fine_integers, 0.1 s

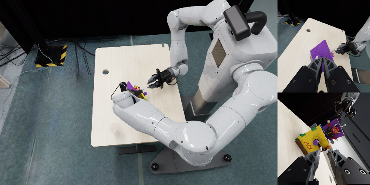R 317 -142 107, 89 46 -1, 23 -42 88, 24. L 438 -20 235, -9 -66 -74, -95 -16 26, 0. Camera 428 470 1071, -4 -50 -86, -100 9 0
31684,-14195,10721,14155,13910,18764,2402,43817,-1952,23476,19521,-15026,4696,0

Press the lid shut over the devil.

31696,-14191,10011,14171,13900,18773,2448,43841,-1955,23499,19519,-15030,4691,0
